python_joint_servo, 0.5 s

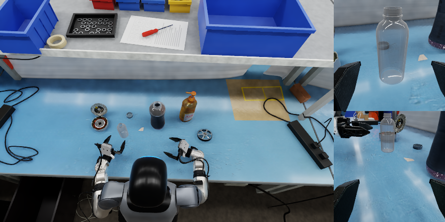R joints -17 -26 1 16 17 -6 69, 280 -66 71, 33 94 -9, 94 -33 0, 82. L joints 5 19 13 -3 -22 -4 -28, 297 217 80, 96 -29 -7, -29 -96 1, 82. Camera -93 -47 1066, 51 0 -86, 4 -100 3
right.servo_j([-0.304, -0.456, 0.011, 0.271, 0.294, -0.113, 1.200])
right.gripper.move(0.082)
left.servo_j([0.090, 0.333, 0.227, -0.046, -0.380, -0.069, -0.494])
left.gripper.move(0.082)

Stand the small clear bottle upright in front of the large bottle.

right.servo_j([-0.304, -0.456, 0.011, 0.276, 0.294, -0.114, 1.201])
left.servo_j([-0.108, 0.330, 0.187, 0.108, -0.335, -0.046, -0.453])
